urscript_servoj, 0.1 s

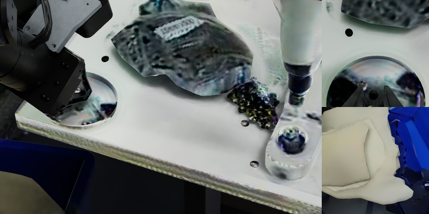R joints -12 77 99 -85 -6 -11, 274 -269 319, 47 0 -88, 1 -100 0, 98. L joints 44 116 67 -12 26 38, 373 493 25, 62 0 -79, 0 -100 0, 19. Camera -97 -106 751, 50 49 -71, 68 -73 -3
servoj([-0.2066, 1.3433, 1.7282, -1.4772, -0.1014, -0.1914]) # right
rq_move(0) # right
servoj([0.7741, 2.0231, 1.1667, -0.2106, 0.4508, 0.6558]) # left
rq_move(205) # left

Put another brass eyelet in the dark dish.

servoj([0.7683, 1.9412, 1.1643, -0.2087, 0.4493, 0.6492]) # left
rq_move(201) # left
